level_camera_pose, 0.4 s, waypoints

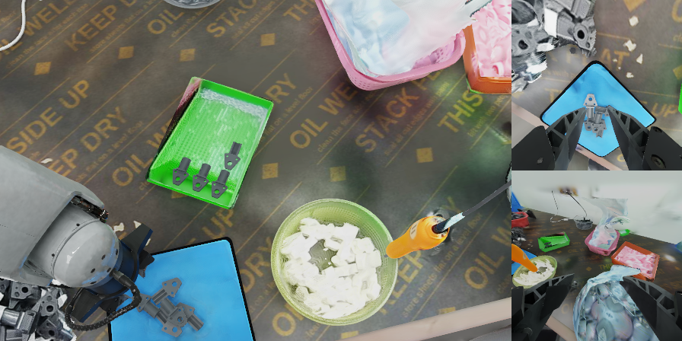R 470 526 210, -47 58 67, 81 -3 59, 79. L -185 764 112, 9 99 -6, 56 0 83, 34. Camera 824, 0 93 37, 100 0 0
R617632303453558567581497559079 L454691278509599494556500583034

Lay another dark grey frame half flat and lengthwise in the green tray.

L452694275509599493559500581035
